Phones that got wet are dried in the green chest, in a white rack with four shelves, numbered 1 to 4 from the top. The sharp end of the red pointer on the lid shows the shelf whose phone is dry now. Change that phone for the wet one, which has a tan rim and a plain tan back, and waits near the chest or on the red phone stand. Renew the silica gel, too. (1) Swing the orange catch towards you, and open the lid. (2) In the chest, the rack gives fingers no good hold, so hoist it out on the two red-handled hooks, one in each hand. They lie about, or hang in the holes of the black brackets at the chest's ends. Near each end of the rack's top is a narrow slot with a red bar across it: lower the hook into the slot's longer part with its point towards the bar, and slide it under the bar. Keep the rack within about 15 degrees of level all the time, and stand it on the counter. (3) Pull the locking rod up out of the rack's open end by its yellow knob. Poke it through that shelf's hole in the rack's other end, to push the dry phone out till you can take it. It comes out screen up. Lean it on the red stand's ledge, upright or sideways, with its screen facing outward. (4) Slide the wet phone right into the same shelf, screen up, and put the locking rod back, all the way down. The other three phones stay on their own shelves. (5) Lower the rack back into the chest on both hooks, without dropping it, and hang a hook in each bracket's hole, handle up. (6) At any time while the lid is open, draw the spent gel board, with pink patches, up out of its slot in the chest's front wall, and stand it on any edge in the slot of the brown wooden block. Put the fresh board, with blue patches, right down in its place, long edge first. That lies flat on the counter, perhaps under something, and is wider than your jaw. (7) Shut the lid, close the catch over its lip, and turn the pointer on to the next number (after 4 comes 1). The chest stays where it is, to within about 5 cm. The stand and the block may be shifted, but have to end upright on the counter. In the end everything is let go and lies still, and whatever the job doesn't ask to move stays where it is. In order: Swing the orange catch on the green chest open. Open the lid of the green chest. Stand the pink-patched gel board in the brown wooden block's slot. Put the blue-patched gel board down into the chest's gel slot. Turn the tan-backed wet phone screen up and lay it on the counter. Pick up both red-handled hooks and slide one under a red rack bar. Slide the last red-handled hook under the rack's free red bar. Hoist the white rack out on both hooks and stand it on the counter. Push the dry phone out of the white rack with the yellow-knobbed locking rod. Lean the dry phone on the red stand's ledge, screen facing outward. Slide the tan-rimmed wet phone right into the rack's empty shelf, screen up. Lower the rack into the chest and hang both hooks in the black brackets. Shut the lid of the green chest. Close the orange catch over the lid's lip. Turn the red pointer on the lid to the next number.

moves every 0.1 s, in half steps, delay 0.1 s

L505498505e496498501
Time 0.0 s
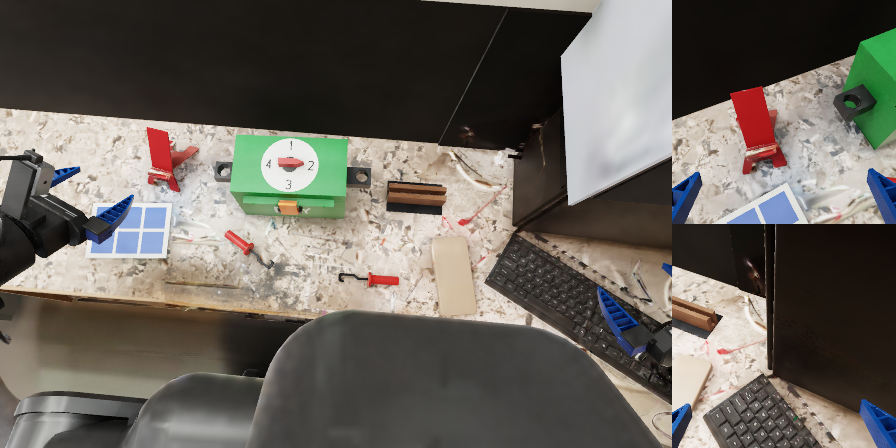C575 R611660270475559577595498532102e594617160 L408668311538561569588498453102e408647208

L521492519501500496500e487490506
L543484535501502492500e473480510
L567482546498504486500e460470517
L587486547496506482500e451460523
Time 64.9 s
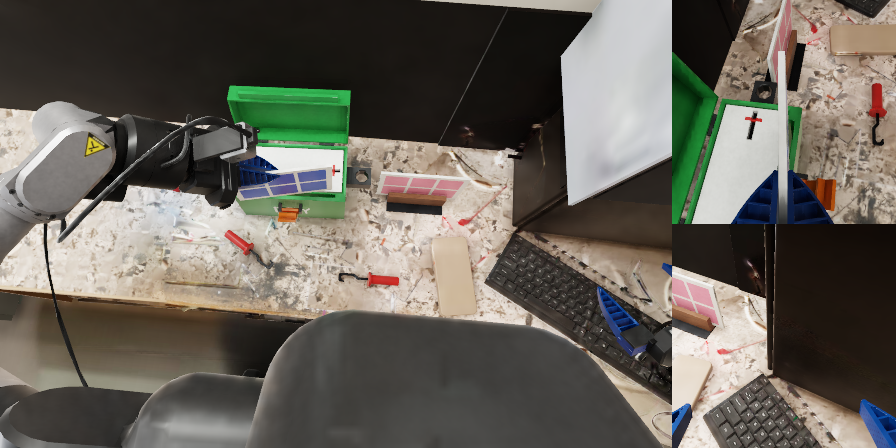C575 R611660270475559577595498532102e594617160 L478664314573568510511503401005e391617252

L508498511501510504496
L509498511501510504496
L509498511501510504496
L508500511500510502496
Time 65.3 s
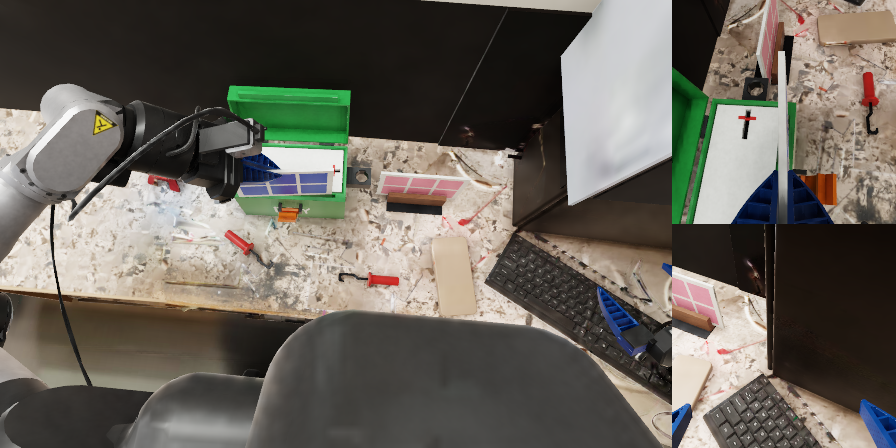C575 R611660270475559577595498532102e594617160 L479665314571571503503501400005e394617257

L508500513500512502496
L508500511501510504496
L509496511502506502496
L505494507
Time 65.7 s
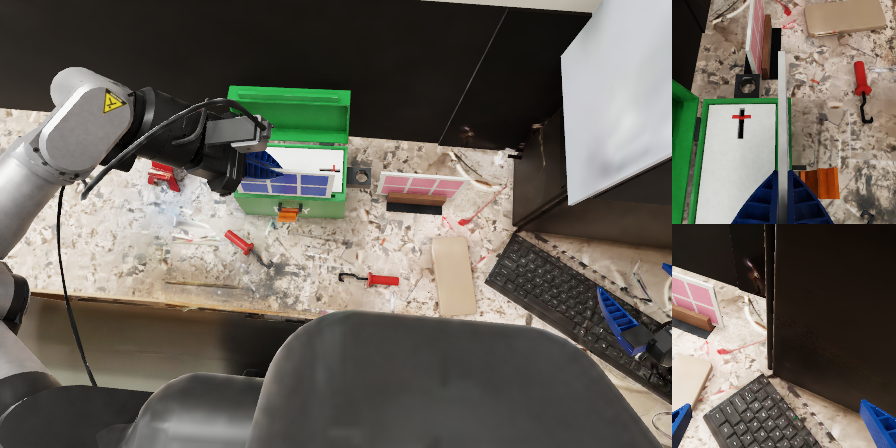C575 R611660270475559577595498532102e594617160 L479666315568573497496500400005e397617262

L505494505e499490504
L505494505e496490503
L503494506
L503494506
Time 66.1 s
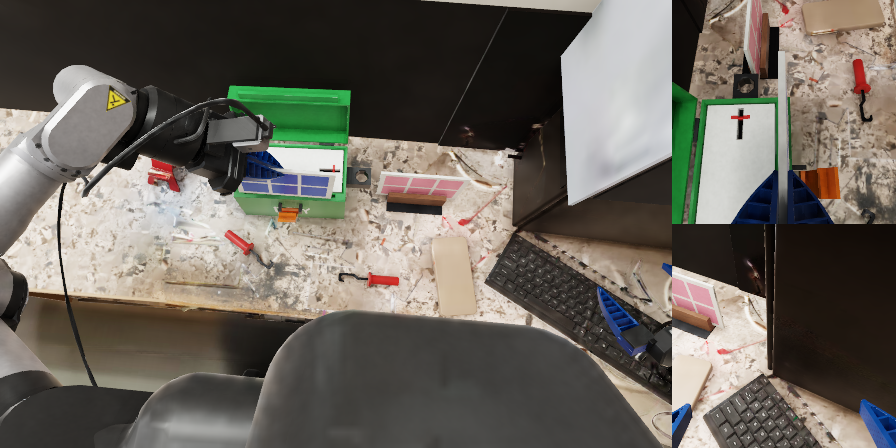C575 R611660270475559577595498532102e594617160 L480667315568573496495500400005e397616263

L503494506
L503494506
L505494505
L505494505
L503496504
L503496504
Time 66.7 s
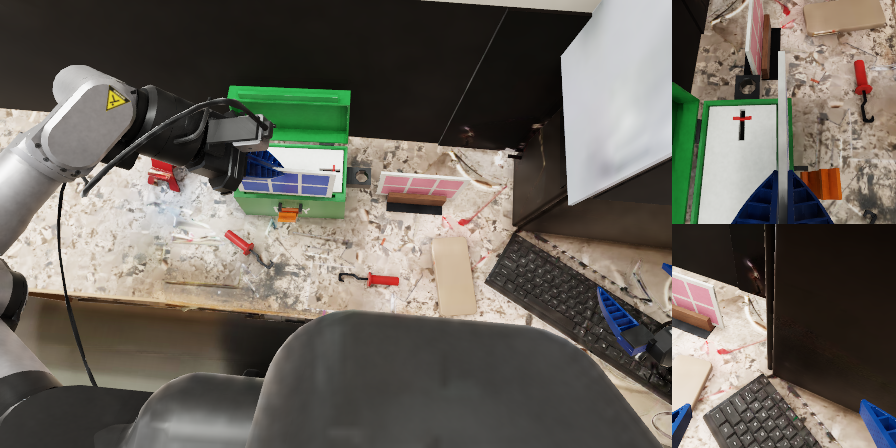C575 R611660270475559577595498532102e594617160 L480666316568573497495500400005e397616263

L503496504
L503496504
L503496504
L503496504
L502496502
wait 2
L500502502
L500506502
L500508502498500498496
L502512500
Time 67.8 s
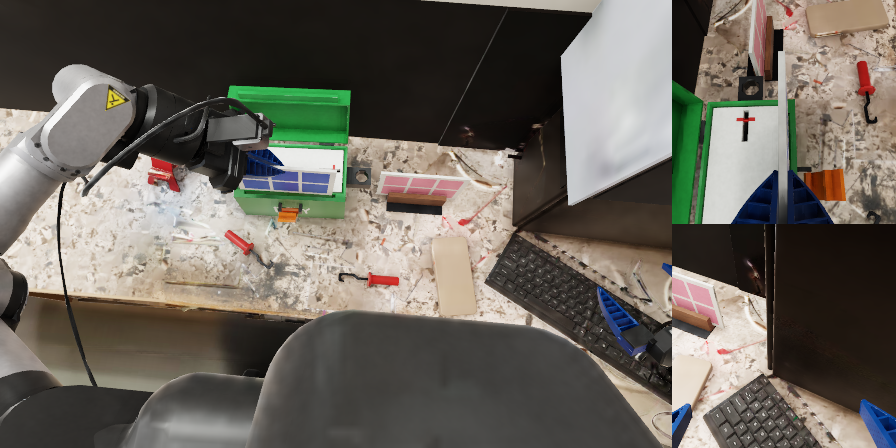C575 R611660270475559577595498532102e594617160 L480666317569573497495501400005e398616263

L502508498
L502506500
L500506502e501490506
L501506504e501488506
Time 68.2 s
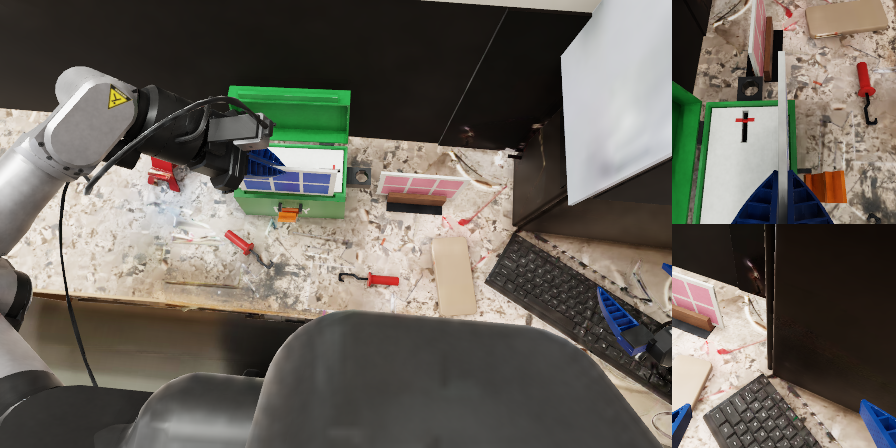C575 R611660270475559577595498532102e594617160 L480667317569572496495500400005e398617263

L497504506
L498504502
L499504496
L501504494
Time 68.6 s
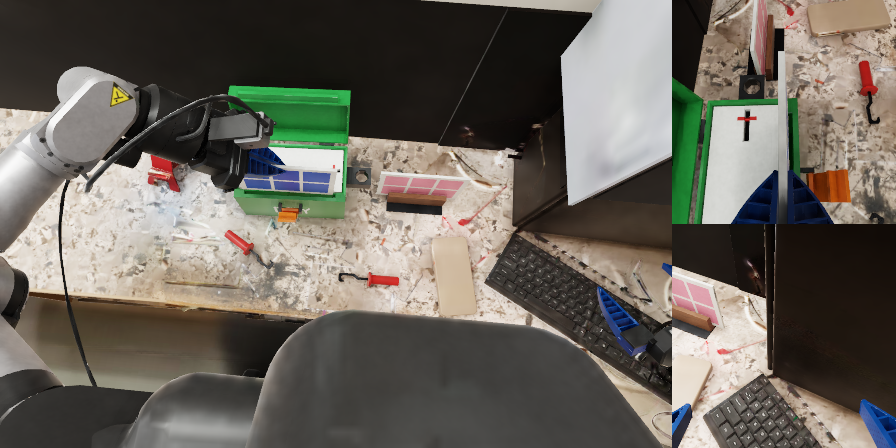C575 R611660270475559577595498532102e594617160 L480668317569572497495500400005e398616264

L499506494
L498508498
L498510502
L496510503
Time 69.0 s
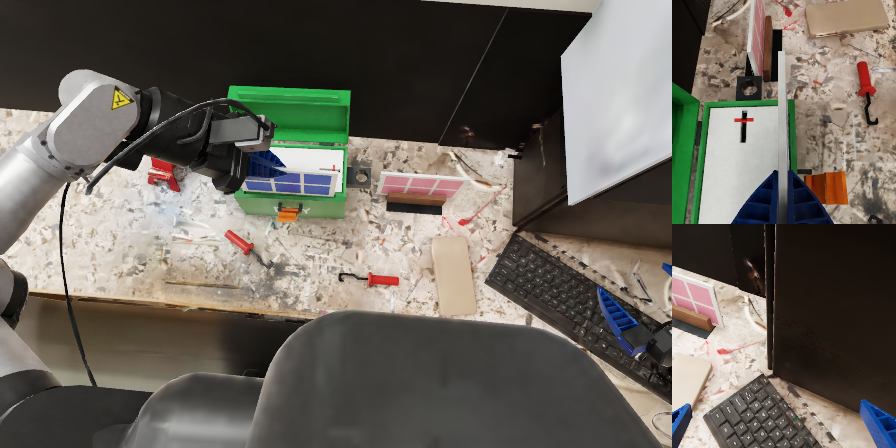C575 R611660270475559577595498532102e594617160 L480669317569572496495500400005e398616263

L498510500500500498496
L496510501499500494496
L496510501499500492496
L496508501
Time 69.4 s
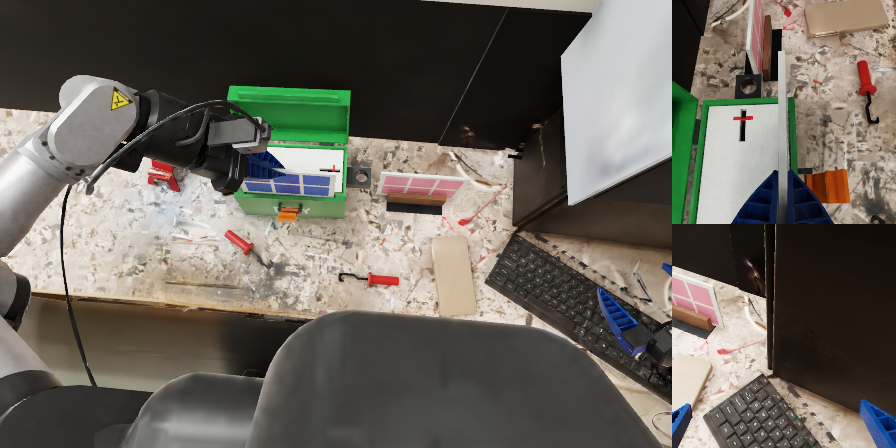C575 R611660270475559577595498532102e594617160 L480670317571570496494500400005e398617263

L498508500499498496496
L498508500499498494496
L496508501
L498508500
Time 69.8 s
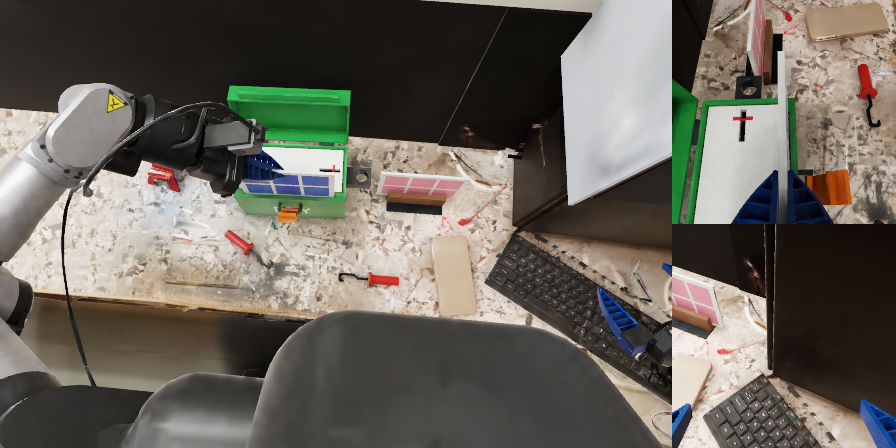C575 R611660270475559577595498532102e594617160 L479672317573568496495500400005e398619262

L500508500
L500510500
L500512500
L500514500
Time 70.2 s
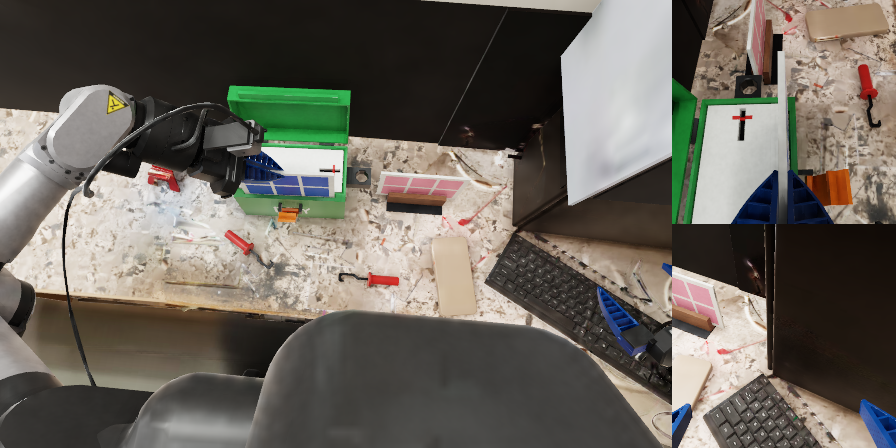C575 R611660270475559577595498532102e594617160 L479673317574568496495500400005e398620261

L500514500
L500514500
L500512500
L500512500
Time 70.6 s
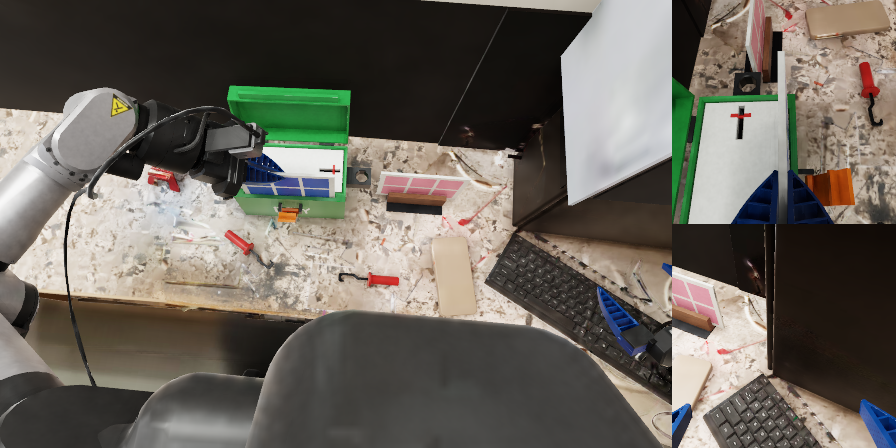C575 R611660270475559577595498532102e594617160 L479675317574568496495500400005e398621261

L498512500
L498514500
L500514500
L500514500
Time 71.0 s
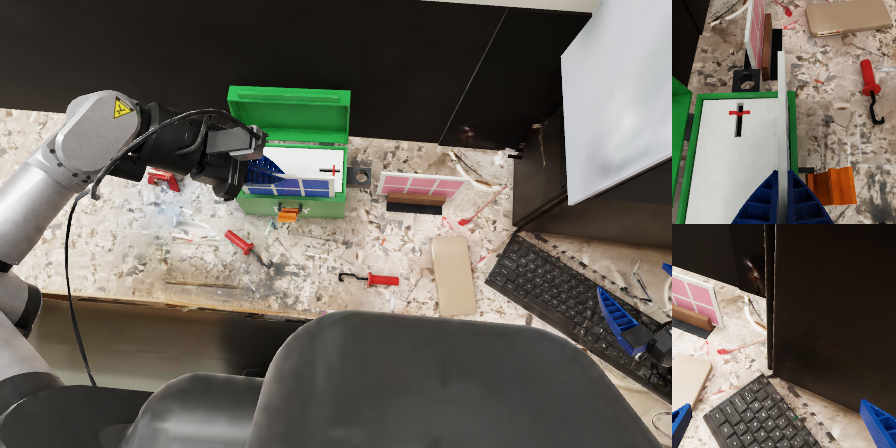C575 R611660270475559577595498532102e594617160 L479676317574568496495500400005e399621261

L500512500
L498512500
L498512500
L500514500
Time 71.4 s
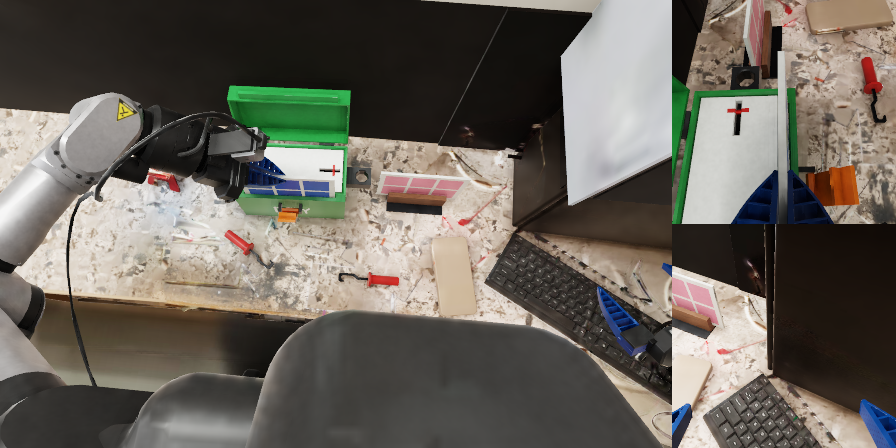C575 R611660270475559577595498532102e594617160 L479678317574567496495500400005e399622261

L500514500
L500512500
L498512500
L498514500
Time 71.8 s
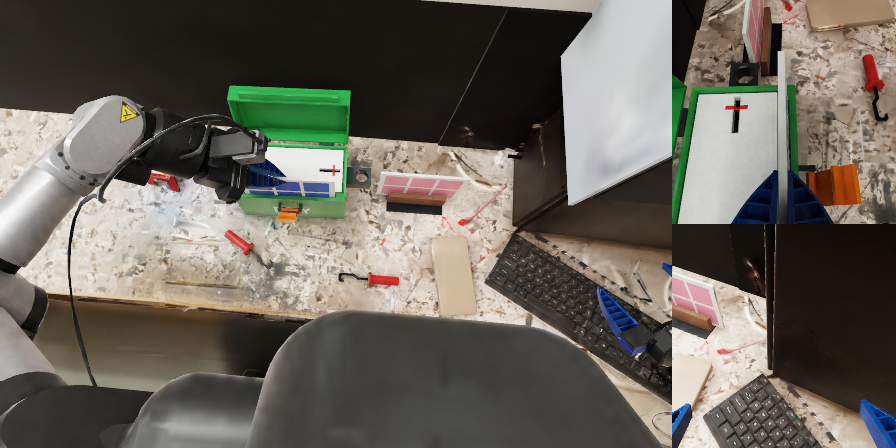C575 R611660270475559577595498532102e594617160 L479680317574567496495500400005e400623261

L500514500
L500512500
L500512500
L498512500
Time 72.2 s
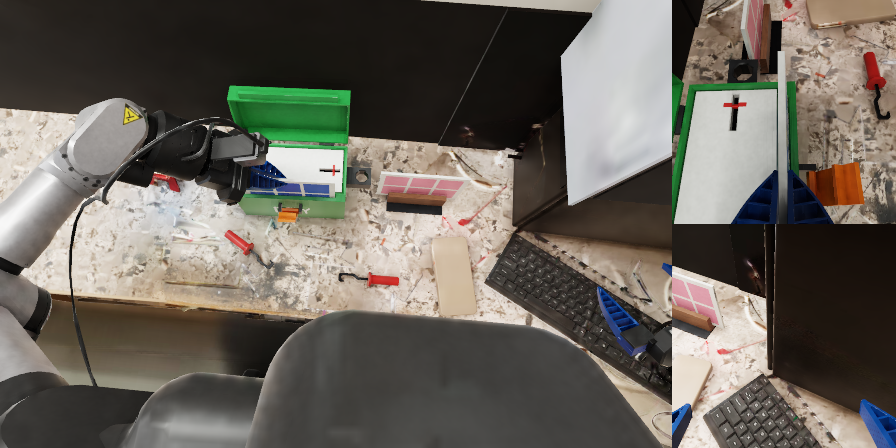C575 R611660270475559577595498532102e594617160 L479682317574567496495500400005e400624261

L498512500
L500512500
L500514500
L500514500
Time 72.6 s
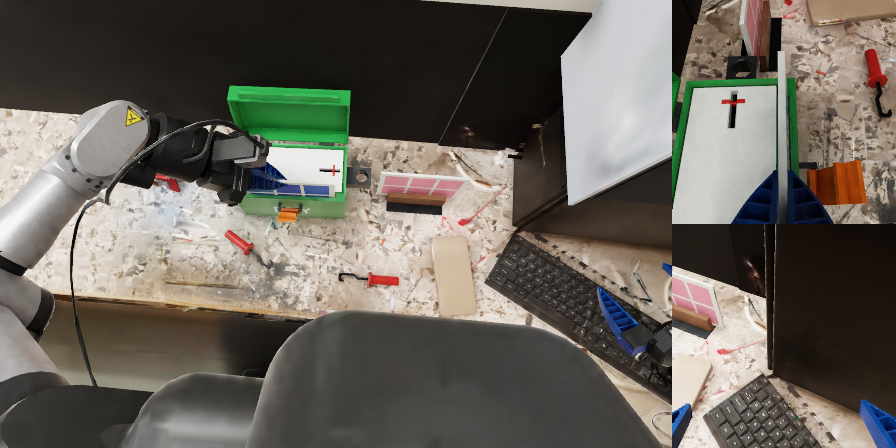C575 R611660270475559577595498532102e594617160 L479683317574567496495500400005e401625261

L498512500
L498512500
L500514500
L500514500
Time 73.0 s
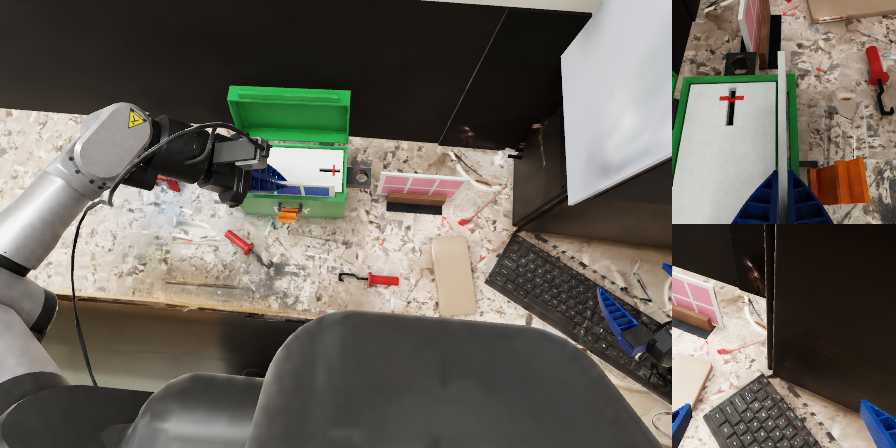C575 R611660270475559577595498532102e594617160 L479685317574567496495500400005e401625261

L500512500
L498512500
L498514500
L498514500
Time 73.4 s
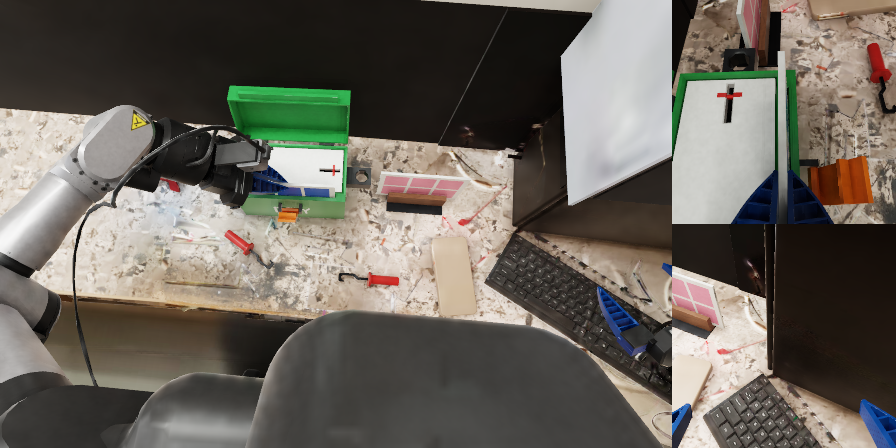C575 R611660270475559577595498532102e594617160 L479687317574567496495500400005e402626261

L500512500
L500512500
L500512500
L498514500
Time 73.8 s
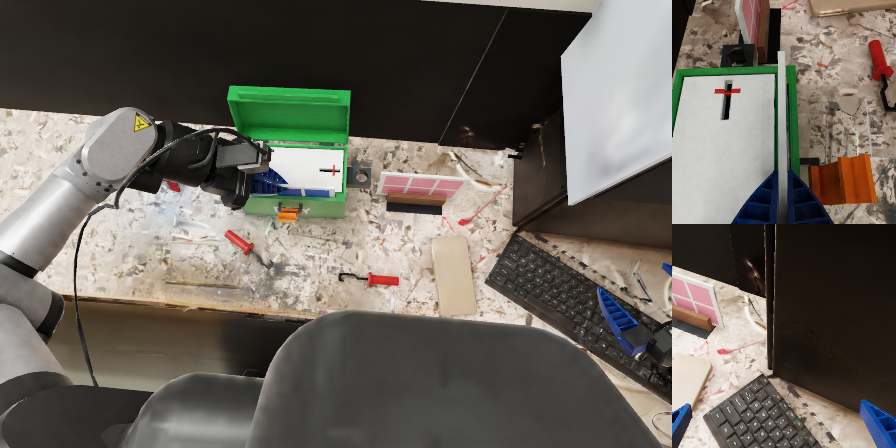C575 R611660270475559577595498532102e594617160 L479689317574567496495500400005e402627261

L498514500
L498512500
L500512500
L500514500
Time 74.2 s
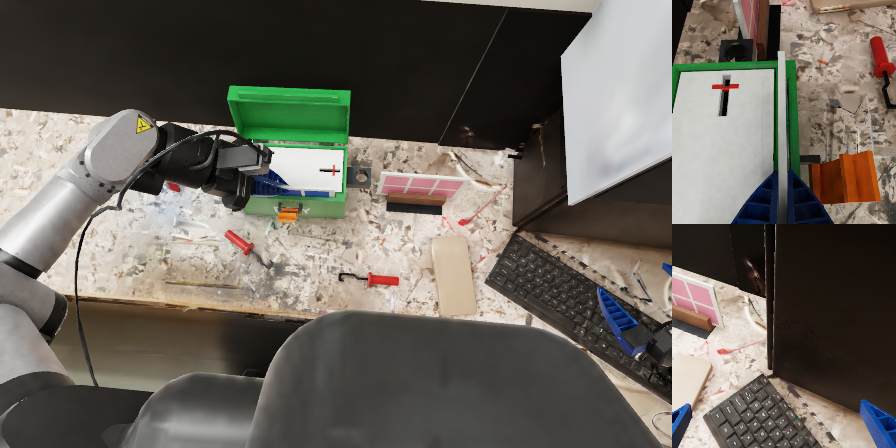C575 R611660270475559577595498532102e594617160 L479691317574567496495500400005e403628261

L500512500
L498510500
L498510500
L500510500
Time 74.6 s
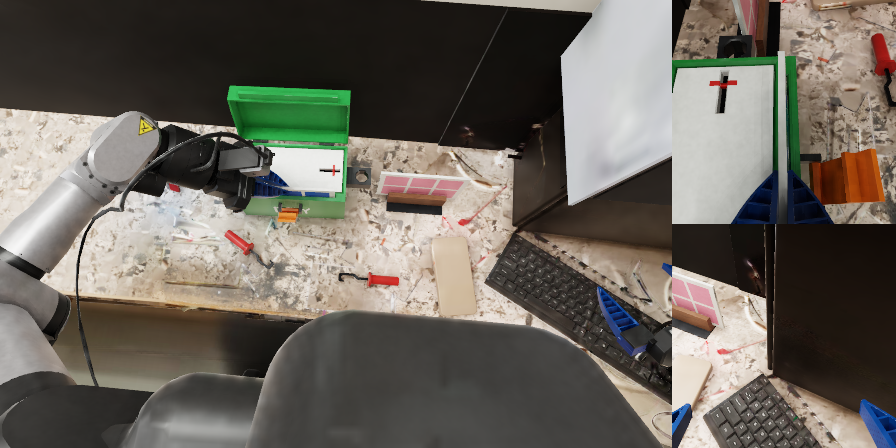C575 R611660270475559577595498532102e594617160 L479692317574567496495500400005e403629261

L500510500
L500510500
L498512500
L498508500
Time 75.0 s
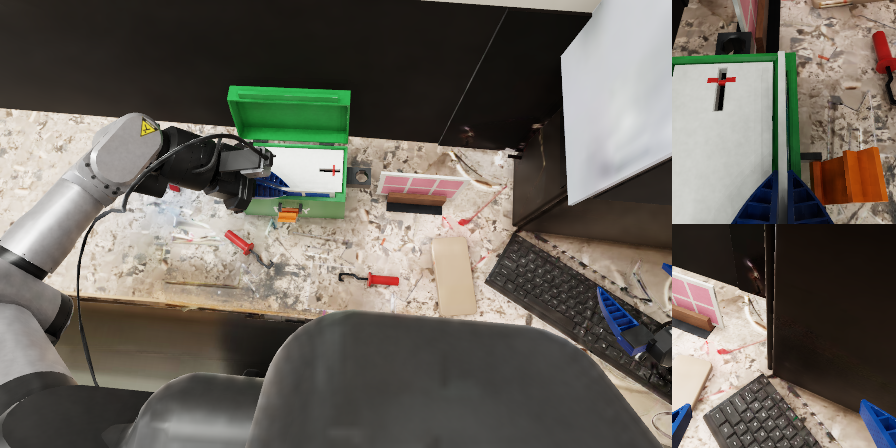C575 R611660270475559577595498532102e594617160 L479694317574567496495500400005e404629261

L498506500
L500504500
hold
L500504500
L500504500
L500504500
hold
L498504500500500500522
L500504500500500500522
L500502500500500500517
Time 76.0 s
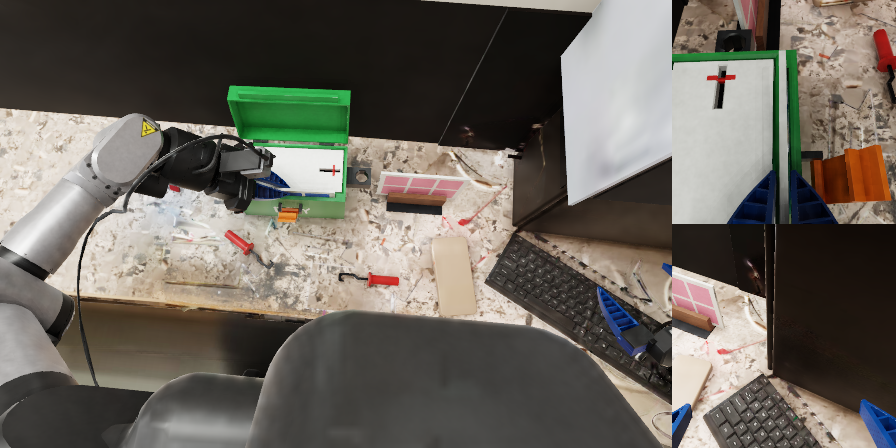C575 R611660270475559577595498532102e594617160 L479694317574567496495500400016e404630261

hold
hold
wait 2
R492508501507498509500 L499490496500500498508
R486514502514496518500 L501478492499500496508
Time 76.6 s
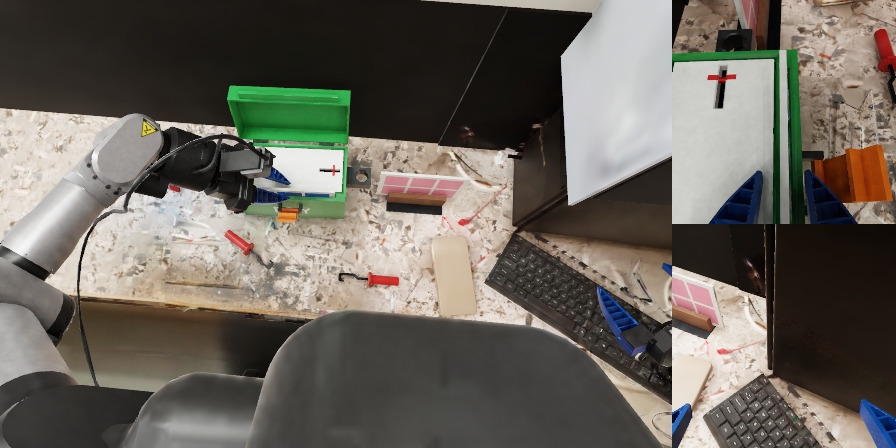C575 R611660270474558577594498533102e594618160 L479694317574567496495500400028e404629261

R486518500515498520500 L499474492499498496505
R486518502515498522500 L499474492499498496510
R484520502515498524500 L499474492499498494509
R486518502513498521500 L499476494499500496505
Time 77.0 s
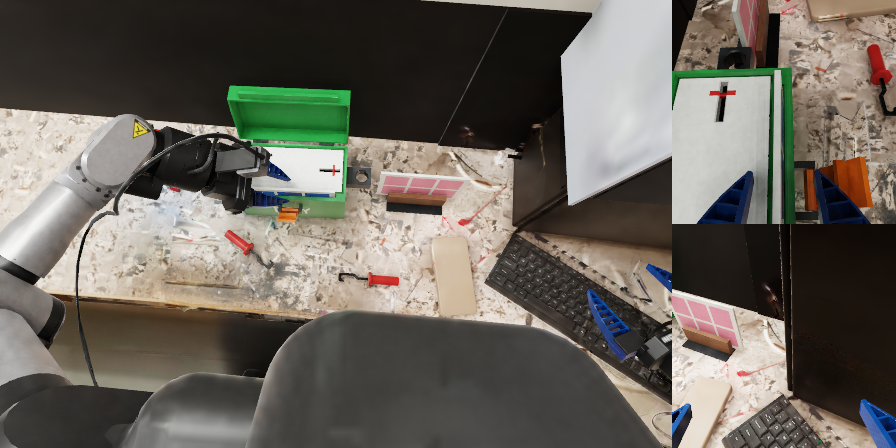C575 R607664270465545582593508536102e590625163 L480689315576565497495500400040e402628259

R484518502515498520495 L499486492499498494514
R482520502517498524495 L501492490499498492513
R484520504513500522500 L500498488499498494508
R485518506511502521500 L501496490501498494516
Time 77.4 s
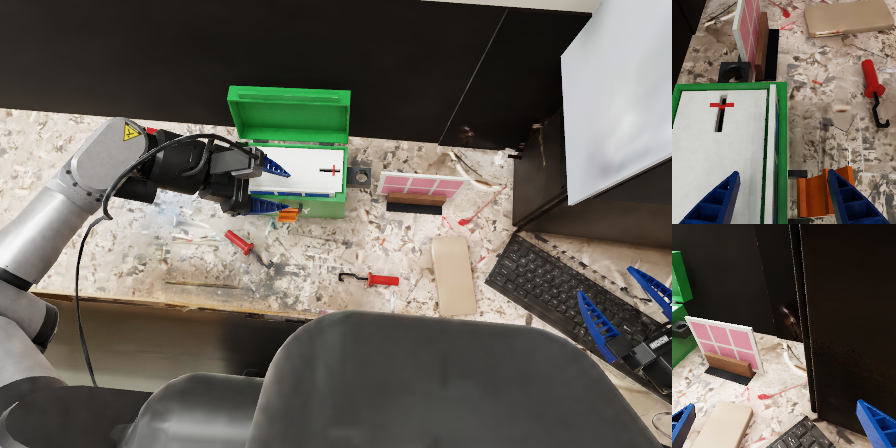C575 R604667271458530585591517539098e587632167 L480686314579561497496500400055e400628257

R480518505513502522500 L500494488501498492515
R480522505513502522500e494518515 L500496488499498492509
R481522507509504521500e493510509 L500496488499498494513
R480526505503506522500 L502494488499498492512
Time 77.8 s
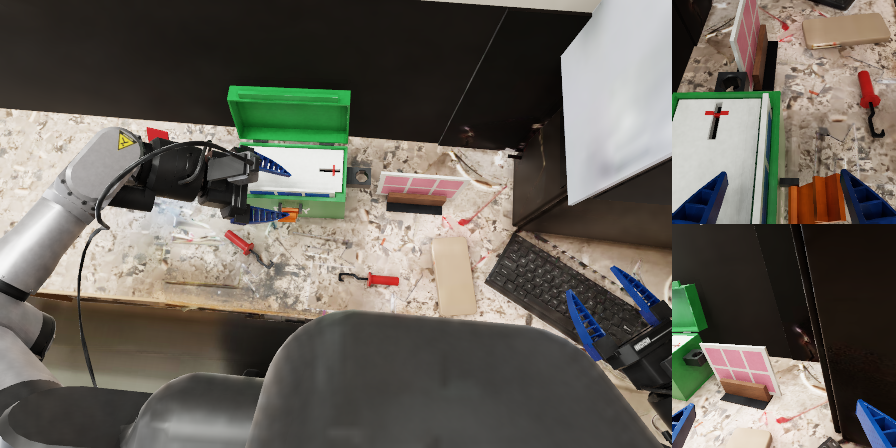C575 R601671271456516588588527539098e584637170 L481685312582557499498501400072e399630254

R479522507505508522500 L502494488499498492507
R483518506504508516500 L501496490499498494500
R483516508502508512500 L503496490501498494515
R483518510497510510500e489498491 L503496490501498492515
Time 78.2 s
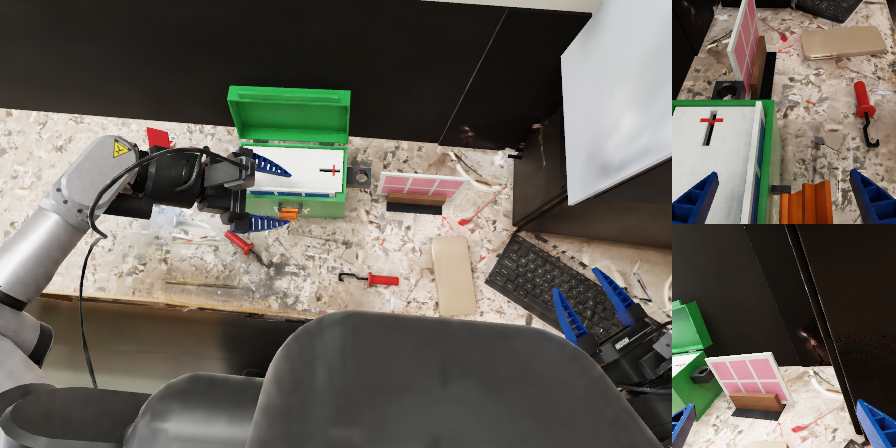C575 R597675272459508591586537536098e581640171 L481684310585553500499501400084e398631251

R479520513496510513500e488494487 L502496488499498492509
R477522507493508511500 L502496486499498492500
R479518507495508511500 L502494488499498492500
R479518509493506505500 L504494487499498492505
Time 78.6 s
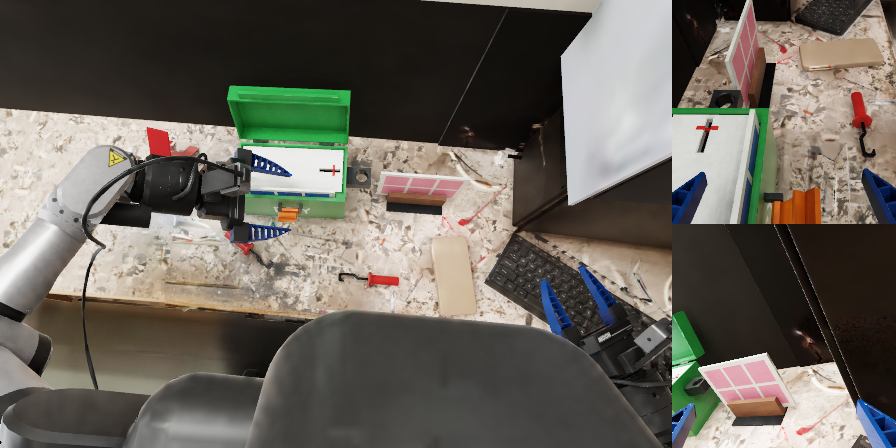C575 R594678275465508593585545528098e578640169 L481683308587549501500501400096e397632248

R479520513488506500500 L504494487499498492505
R479518513486506498500 L504496487499498490500
R477518511486506498500e501480478 L502496488501498490500
R481514511490506497500e508480481 L501496490499498494500
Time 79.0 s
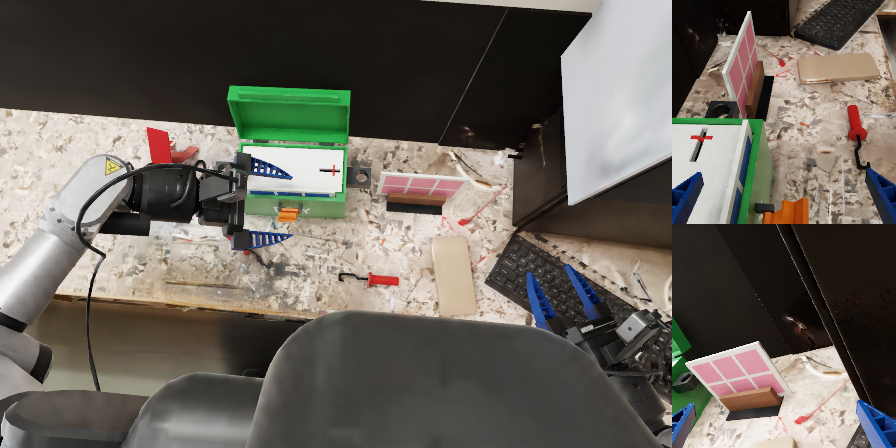C575 R590683278470516594586547520098e575639167 L482682305590543502502502400100e397633245

R479516507485502496500 L502496488499498494500
R479518507481502492500 L502494488499498492500
R475516507481500490500 L502496488499498490500
R477512507487500494500 L503496490499498492500
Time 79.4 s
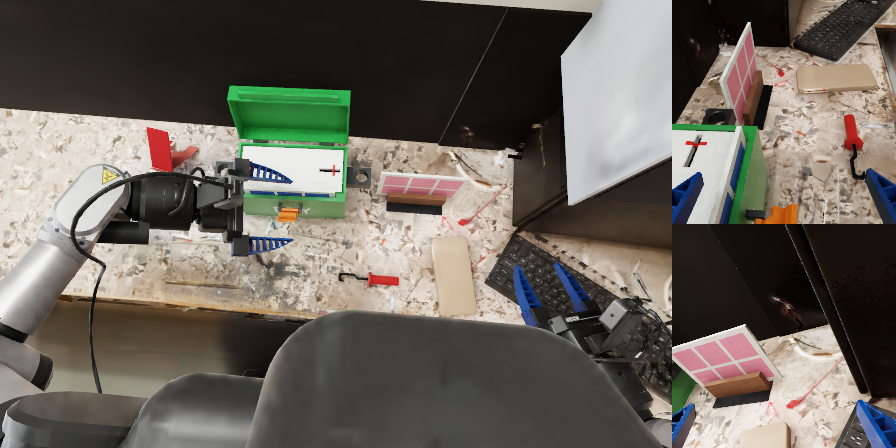C575 R587686280474528592589545512098e578634163 L483681303592539503503501400100e397635242

R478514505485500492500 L503496490499498494500
R478520505480500488500 L502494488499498492500
R472516506478496489500 L504494487499498492500
R476510503487496494500 L503498490
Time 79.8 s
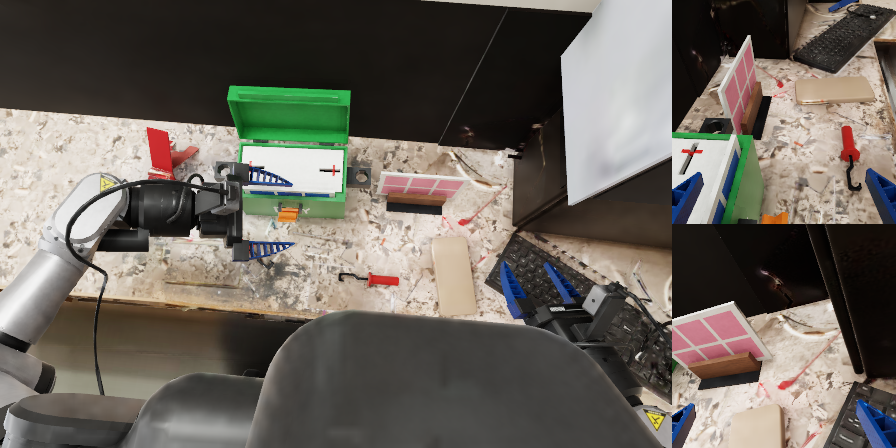C575 R584690281477542588591540505098e585628162 L483680301594534505505501400100e397636239

R476510501487496492500 L503496492501498494500
R478516499485498494500 L503494490501498492500
R474508501489492491500 L501496492499498494500
R476512505485496490500e436554490 L501496492499498494500
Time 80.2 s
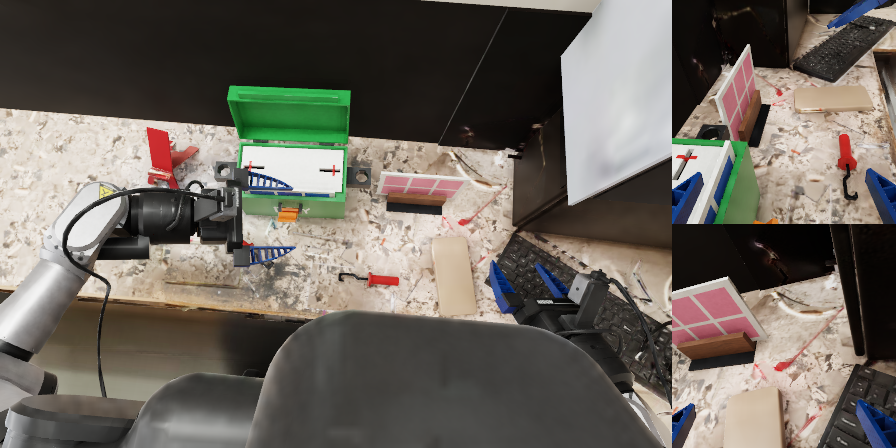C575 R580693281478552583593536502098e598621165 L484679300595530506506501400100e397637236

R493504509491502495500e442548489 L501496494
R491500511491502495500 L503496490499500494500
R485514506483498490500 L505494489499500492500
R477510511482498488500 L504496487499498492500
